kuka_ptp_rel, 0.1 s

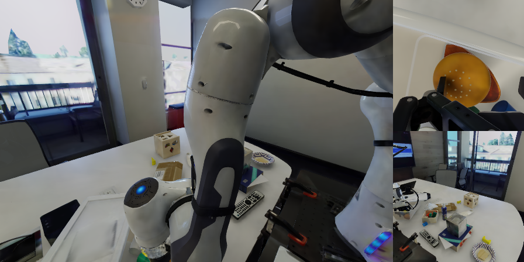R joints 45 52 -4 -116 -14 163 10, 410 334 26, 2 -16 -99, -68 72 -13, 87. Camera 160 495 590, 61 -70 -37, -76 -66 0

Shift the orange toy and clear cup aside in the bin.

PTP_REL {A1 -0.81, A2 -0.10, A3 0.77, A4 -0.10, A5 0.06, A6 0.04, A7 -0.76}
GRIP(87.4)
